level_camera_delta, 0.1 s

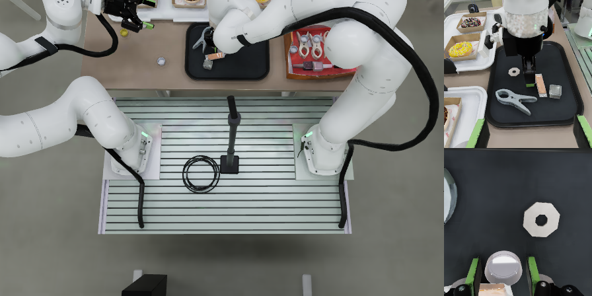R -7 1089 660, 0 100 0, 100 0 -3, 52. L -239 893 668, 90 44 -2, -2 0 -100, 88. Camera 1108, -1 98 22, 100 1 0

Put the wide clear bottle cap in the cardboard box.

R500503500500500500501
